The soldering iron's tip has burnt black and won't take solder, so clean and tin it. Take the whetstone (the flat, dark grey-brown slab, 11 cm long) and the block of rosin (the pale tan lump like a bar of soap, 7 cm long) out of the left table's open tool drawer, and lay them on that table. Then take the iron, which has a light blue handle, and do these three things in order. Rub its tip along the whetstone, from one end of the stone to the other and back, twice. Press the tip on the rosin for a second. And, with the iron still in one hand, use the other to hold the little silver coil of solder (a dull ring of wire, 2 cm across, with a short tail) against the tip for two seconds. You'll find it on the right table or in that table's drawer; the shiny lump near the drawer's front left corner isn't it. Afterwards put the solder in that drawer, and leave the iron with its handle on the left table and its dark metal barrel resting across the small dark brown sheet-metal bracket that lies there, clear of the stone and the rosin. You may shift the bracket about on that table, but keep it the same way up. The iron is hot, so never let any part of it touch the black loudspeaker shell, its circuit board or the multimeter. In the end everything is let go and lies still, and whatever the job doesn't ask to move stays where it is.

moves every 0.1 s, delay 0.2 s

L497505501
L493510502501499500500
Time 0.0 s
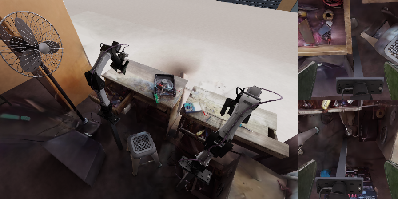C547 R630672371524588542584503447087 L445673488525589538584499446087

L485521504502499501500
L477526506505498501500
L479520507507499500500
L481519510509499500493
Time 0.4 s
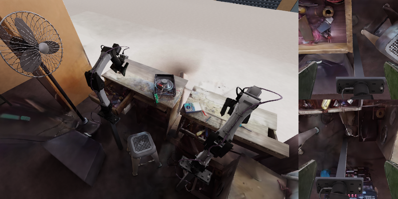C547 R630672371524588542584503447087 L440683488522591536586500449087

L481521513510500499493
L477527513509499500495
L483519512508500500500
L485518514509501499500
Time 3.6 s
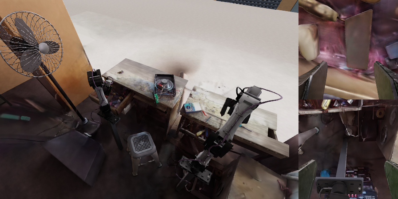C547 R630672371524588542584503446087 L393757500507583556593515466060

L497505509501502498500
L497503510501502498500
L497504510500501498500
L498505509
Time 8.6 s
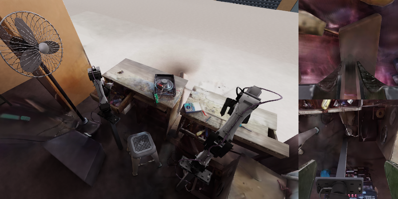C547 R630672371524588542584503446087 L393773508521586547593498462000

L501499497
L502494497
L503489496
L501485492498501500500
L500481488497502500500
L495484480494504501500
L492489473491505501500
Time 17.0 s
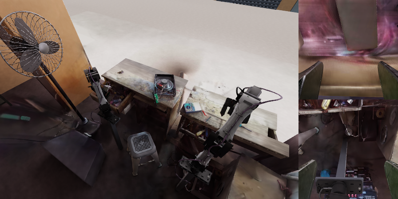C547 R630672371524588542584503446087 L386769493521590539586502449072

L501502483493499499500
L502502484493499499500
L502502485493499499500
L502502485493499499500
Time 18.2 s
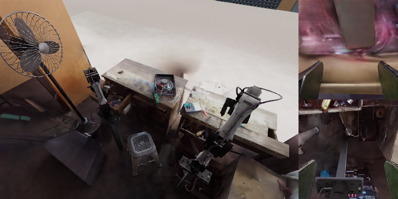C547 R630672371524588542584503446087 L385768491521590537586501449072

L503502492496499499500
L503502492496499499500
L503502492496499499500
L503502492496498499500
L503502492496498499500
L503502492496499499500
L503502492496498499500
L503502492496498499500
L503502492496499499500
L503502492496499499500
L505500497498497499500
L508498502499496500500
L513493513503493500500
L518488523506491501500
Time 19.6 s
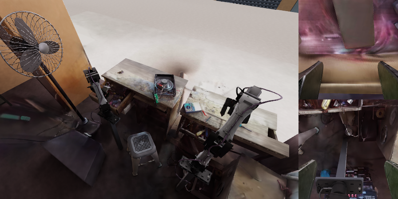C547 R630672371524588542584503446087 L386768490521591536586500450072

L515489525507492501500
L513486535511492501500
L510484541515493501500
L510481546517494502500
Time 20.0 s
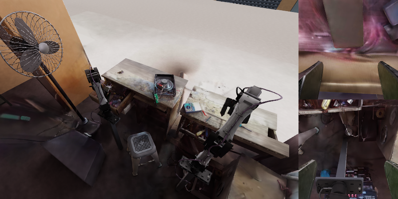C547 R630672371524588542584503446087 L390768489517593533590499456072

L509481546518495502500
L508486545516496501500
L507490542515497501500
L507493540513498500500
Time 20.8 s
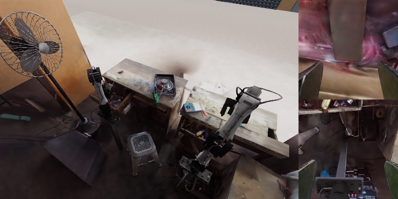C547 R630672371524588542584503446087 L393767495511591539594503465072

L504498536511502499500
L503494537512502499500
L503492537513502500500
L503492537513502500500
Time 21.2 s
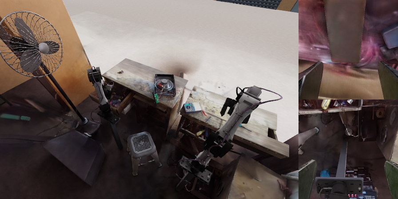C547 R630672371524588542584503446087 L393769495512592536594502466072

L504492535513503500500
L504492535512503499500
L504492535512503499500
L504492535512503499500
L505493534512503499500
L505493533512503499500
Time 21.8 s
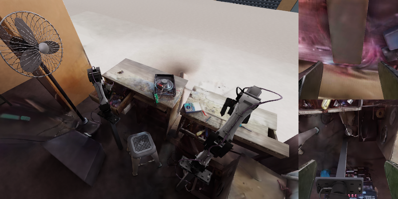C547 R630672371524588542584503446087 L393768496511592537594502466072

L505493533512503499500
L505493533512503499500
L505493533512503499500
L505493533512503499500
L504493531511502499500
L503493526510502499500
L502495519508501499500
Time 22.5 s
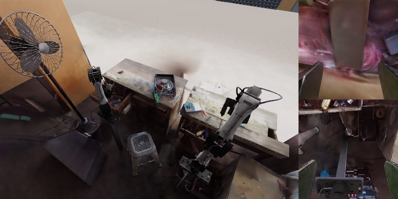C547 R630672371524588542584503446087 L393768500511591541593504465072

L502496514507501499500
L502496513506501499500
L503497512505501499500
L503497511505501499500
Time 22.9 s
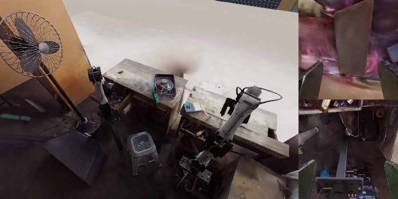C547 R630672371524588542584503446087 L393768501511590542593505465072

L503497511505501499500
L502497511505501499500
L502497511505501499500
L502497511505501499500
L502497511505501499500
L502497511505501499500
L501497510505501499500
L501498507503501499500
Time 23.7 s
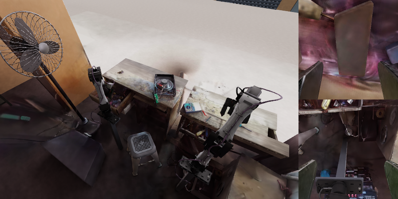C547 R630672371524588542584503446087 L393767502512589544593505465072

L501499505
L500499503
L500499503
L500498503
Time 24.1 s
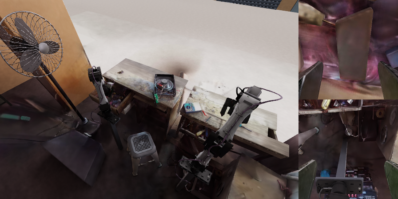C547 R630672371524588542584503446087 L394767503513588545593505464072

L500499502
L500499502
L500499502
L500499502
L500499502
L500499502
L500499502
L500504502499501500500
L500510502498501499500
L501516501496501499500
L501518499496501498500
L501516500496501499500
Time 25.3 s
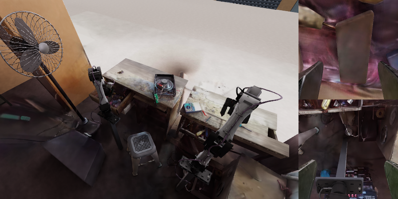C547 R630672371524588542584503446087 L394770504514589544593503464072

L500513501497501499500
L500510501
L500509500498500500500
L500508499
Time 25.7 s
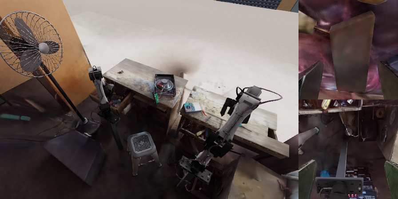C547 R630672371524588542584503446087 L394775504515590540593500464072

L500508500497500499500
L499508500
L499508499
L501506495
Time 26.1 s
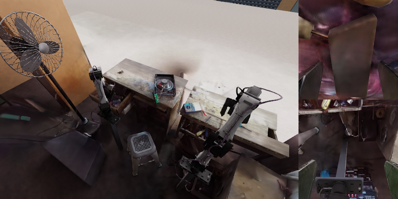C547 R630672371524588542584503446087 L394777505516591539593500463072

L501504495
L501504495498500500460
L501504495498500500460
L500504495498500500460
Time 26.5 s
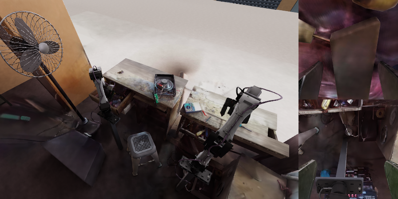C547 R630672371524588542584503446087 L394778505517591539593499463051

L499503495498500501460
L499503495498500501460
L499504495498500501460
L498504495
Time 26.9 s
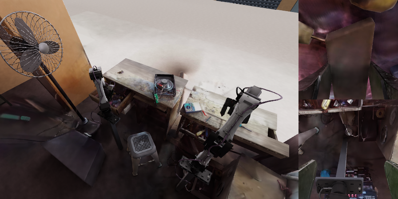C547 R630672371524588542584503446087 L395778505517591539593498463046

L499504495
L499503495
L499504495
L499504495
L498503495
L499504495
L499503495
L498503495
L499504495
L499504495
L499503495
L499504495
L499497495499500501490
L498491495501500502490
L499476495505500503490
L499462495509500504490
L498457498510500505490
L496453503510500505490
L497454501507500504490
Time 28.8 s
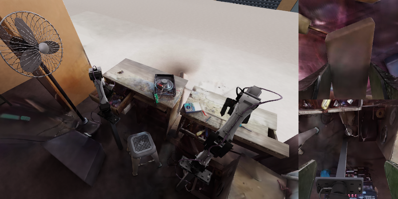C547 R630672371524588542584503446087 L395769505514588546593504463046

L500453494505500503490
L501464490
L503465488
L504465487496500500490
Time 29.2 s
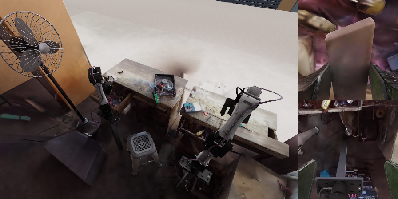C547 R630672371524588542584503446087 L394755508511583554593511464046

L503456490496499500490
L500460496
L505459499499495501490
L513462497497492500490
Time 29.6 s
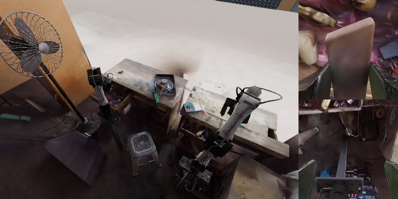C547 R630672371524588542584503446087 L395746507512584553593509464046

L521465499496486499490
L522465503497481499490
L524474504497475499490
L526481505497471499490
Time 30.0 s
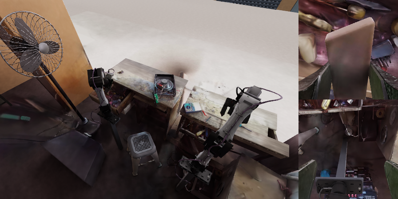C547 R630672371524588542584503446087 L405737510512585552596504471046

L527486506497467499490
L526488509498465499490
L525492511498463499490
L524496511497463499490
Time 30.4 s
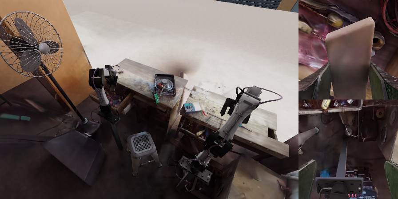C547 R630672371524588542584503446087 L419733514505586551600499493046

L524497510496463499490
L523496510497463499490
L523495510497463500490
L523495509497463500490
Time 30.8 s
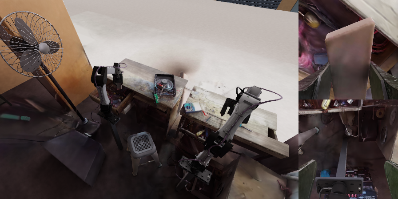C547 R630672371524588542584503446087 L433734519496588547597493521046

L523496509497463501490
L523496507497463501490
L522497506496464502490
L521497505496464502490
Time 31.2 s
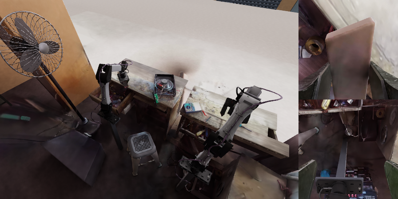C547 R630672371524588542584503446087 L447733526489590541586488549046

L520497504496465503490
L519497503495465503490
L518499501494466504490
L516500500494467504490
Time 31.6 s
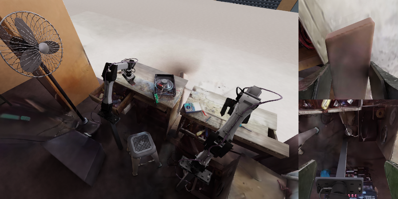C547 R630672371524588542584503446087 L459733532484592535570485570046

L508509495492472507490
L500517492491477509490
L489525488490485512490
L482529487490490513490
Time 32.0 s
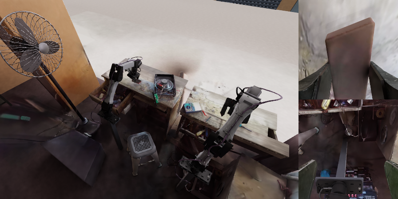C547 R630672371524588542584503446087 L471735537481594527549486586046

L479522487491494512490
L480514490494497511490
L481503492496498510490
L481503492496499510490
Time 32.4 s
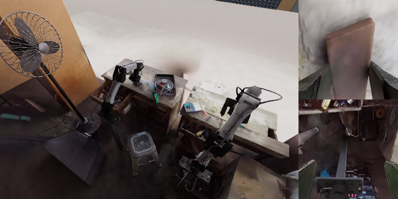C547 R630672371524588542584503446087 L471744535476595518543494590046

L481503492496499510535
L481502492496499510535
L481502492496499510531
L480504490496499510500
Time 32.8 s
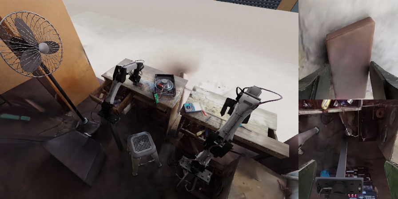C547 R630672371524588542584503446087 L471744536476595519542493590078

L480504489495500510500
L480504490495500510500
L480504490495500510500
R502502501500502500500 L480498490497500509500
R504504502501503501500 L480492490498500509500
R510509505502508502500 L480477490500500507500
R516514509502512503500 L480463490503499506500
R517512509503512503500 L480460490504499505500
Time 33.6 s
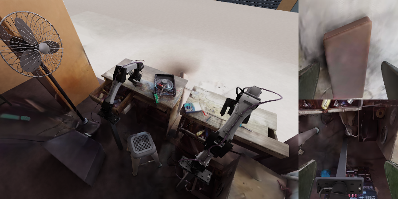C547 R631673371524588542584503445087 L471744536476595518542493590080

R523516513504517503493 L473453490506502505500
R529520515504521504493 L465454489506505506500
R532524516504523504491 L453468490504511508500
R533523517505524504495 L445480494504516510500
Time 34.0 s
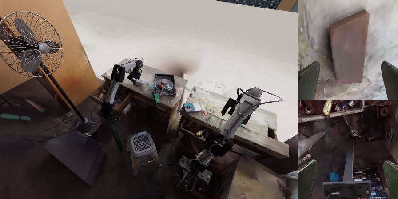C547 R634677373525588541576509435081 L469734533478595522543489590080

R529519514505521503500 L442490498503516511500
R528517514505521502500 L441494499504518512495
R529518514505521502500 L443494500504521512495
R527519513504520503500 L447492499505520511500
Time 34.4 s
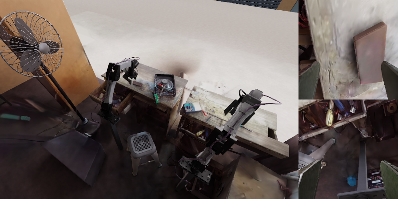C547 R643684378529588538560515421076 L456733529478594526557491582077

R528520513504520503492 L446490501505520511500
R529520513504521503492 L445491501505521511500
R527519511504520503495 L448492499504520511500
R528520511503521503500 L447493498504521511495
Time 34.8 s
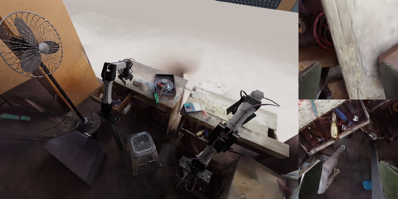C547 R649689382531588536544520413068 L442735527478593531571493570076

R528521511503521503500 L448493497504522511495
R527520511503520503500 L452493497503521510500
R528520511504521503493 L452493497503521509500
R529519511504522502493 L451494497503522509500
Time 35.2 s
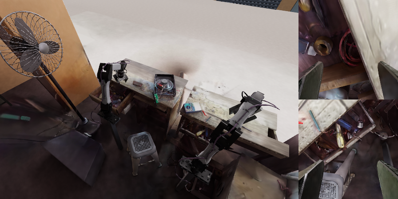C547 R655695385533589532528523407067 L429736525478591536583498556072

R528517511504520502495 L454495495502521508500
R529517512504521502500 L453495495503521509495
R530516512504521502500 L453495496503522509495
R530512512505520500500 L456495495503521509500
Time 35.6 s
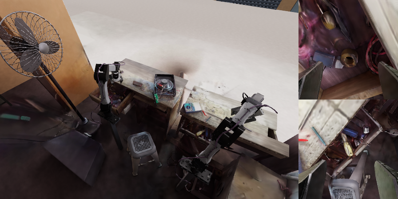C547 R659701387533590528512525404061 L417737524481590539590501543070

R532510512505521500493 L454495496503522509500
R532510512505522500493 L453495496503523509500
R532510512505521500495 L456495495503522508500
R531513512505521501495 L455495495503522509495
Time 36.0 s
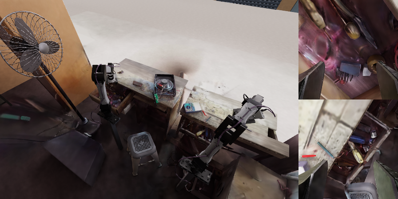C547 R666707391534591524494528404055 L404739521483589542596506526067

R531514512504521501500 L455495494503523509495
R530512511504520500500 L459495494503522509500
R530513510504521501500 L457496494502522509500
R530514510504522501500 L456497494502523509500
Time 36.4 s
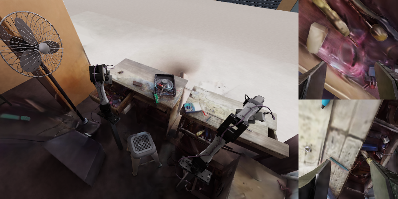C547 R673713395535591520475530408050 L389741519487588546599511507063

R530513509504521501500 L459498494502522508500
R530518509503522502492 L460507492500521507495
R531521510503524503492 L462515492497522506495
R526517506502520503495 L471516493497518505500
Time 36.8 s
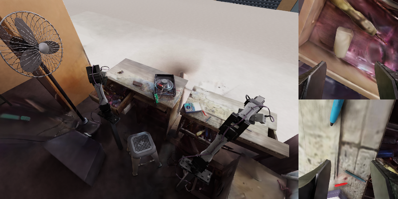C547 R679717398536592518460533414047 L377741517490587549598516492061

R522521503501518504500 L479524494494514502500
R517521500500517505500 L486525496494510500500
R517522499499516505500 L489528496493508499500
R511519496498512505500 L491520494494505499500
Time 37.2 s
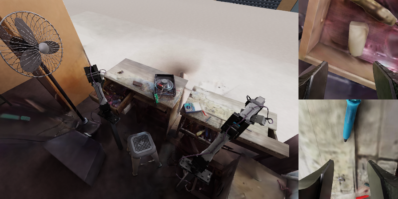C547 R687722404537591517445536425043 L371750515497590544596514477058

R507519494496509505500 L492515493495503499500
R505518493496506504500 L493512495495502499500
R505518493496505503500 L494515493494501499500
R504520493496505504500 L496516490493500498500
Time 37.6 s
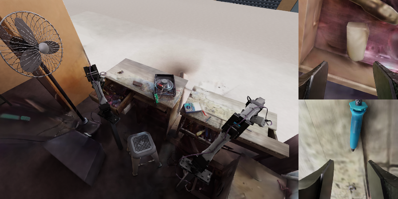C547 R689726405536592515440535428043 L370755515500591541596512474058

R504519493496504504500 L497514489493500498500
R505518493496504503500 L496511490494500499500
R504516492496504503500 L496510489494500499500
R504514493496504502500 L497511488494500498500
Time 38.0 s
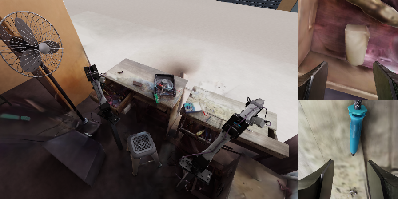C547 R690730405534593513438533429043 L370760515501593538596510473058

R505515493496503502500 L497511487493500498500
R504514493496503502500 L497508488494500499500
R503512493496503502500 L496505488495500499500
R503509492496503502500 L496503488495500499500
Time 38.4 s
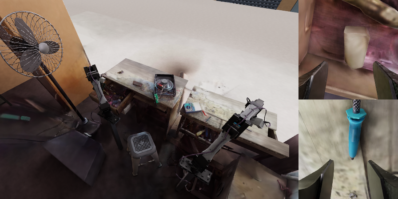C547 R691732405533593513437532429043 L370762515502593536596508473058

R503507492496503502500 L496503488495500499500
R502508492496503502500 L497503488495500499500
R501509490496503502500 L497503487495500499500
R500510490496503503500 L498504487495500499500
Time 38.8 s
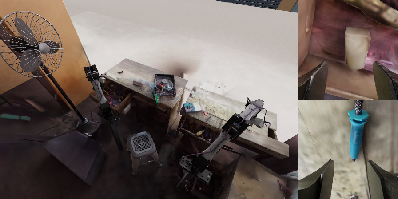C547 R691731406534593513438533429043 L369762515502593537596508473058

R500511490496503503500 L498504487495500499500
R500511490496503503500 L498504487495500499500
R499511490496503503500 L497504487495500499500
R499511491496503503500 L498504487495500499500
R499511491496503503500 L498503488495500499500
R499511490496503503500 L498503490496500500500
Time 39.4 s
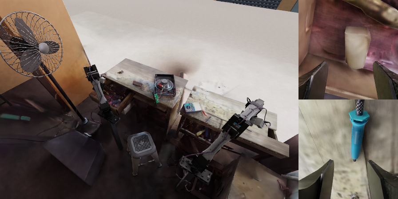C547 R692731406534593513438533429043 L369762514502593536596508474058

R499511490496503503500 L498502490496500500500
R499511491496502503500 L498502491496500500500
R499511490496502503500 L498502491496500500500
R499511490496502503500 L498502491496500500500
R499510491496502503500 L498502491497500500500
R499511490496502503500 L498502491497500500500
R499510491496502503500 L498502492497500500500
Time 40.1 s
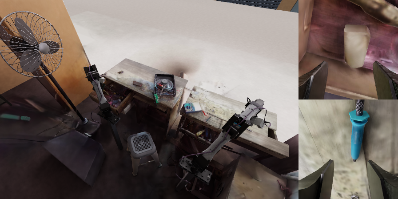C547 R692731406534593513437533429043 L369762514503594535596507474058

R499511491496502503500 L498502492497500500500
R499511491496502503500 L498502492497500500500
R499511491496502503500 L498502493
R499511491496502503500 L498502493
R499511491496502503500 L498502494
R499510491496502502500 L498502495
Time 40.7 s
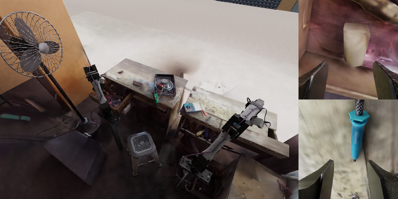C547 R692732405534593513437532429043 L369762513503594534596507474058

R499506494497502501500 L498501495
R500502496 L499501496
R499501498 L499501497
R499501498 L499501497
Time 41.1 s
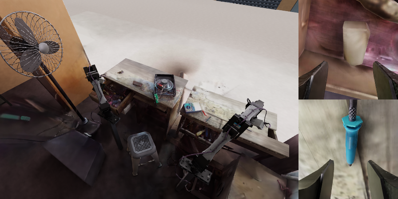C547 R692733404533594510436530429043 L369762513503594534596506474058

R499501498 L499500497
R499501498 L499500497
R498501498 L499500497
R498501499 L499500497
R498501499 L499500497
R498501499 L499500498
R498501499 L498500498
R498501499 L498500498
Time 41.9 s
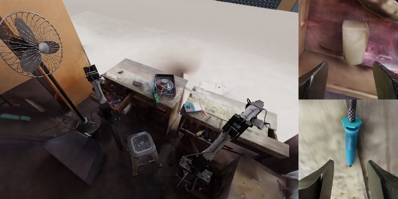C547 R692733404533594510436530430043 L369762512503594533596506473058

R498501499 L498500499
R498501499
R498501499
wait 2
L500505499499500500506
L501509499498501500506
L502519499496501499508
L502523501495501498505
